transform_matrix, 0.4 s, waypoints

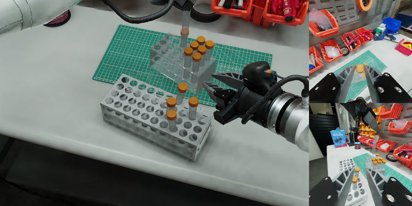R 500 -9 193, 56 76 -33, 80 -60 -1, 26. L 648 71 266, 55 -47 -69, -65 -76 -1, 20. Camera 13 0 765, 58 13 -80, 21 -98 0
right matrix: 0.207 0.799 0.564 0.500 0.257 -0.601 0.757 -0.009 0.944 -0.012 -0.330 0.193; gripper: 0.026
left matrix: 0.515 -0.654 0.554 0.648 -0.459 -0.756 -0.466 0.071 0.723 -0.014 -0.690 0.266; gripper: 0.020

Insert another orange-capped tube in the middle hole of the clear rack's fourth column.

right matrix: 0.206 0.800 0.563 0.476 0.271 -0.600 0.753 -0.007 0.940 -0.003 -0.341 0.116; gripper: 0.027
left matrix: 0.525 -0.641 0.561 0.683 -0.457 -0.768 -0.450 0.089 0.718 -0.020 -0.695 0.213; gripper: 0.014
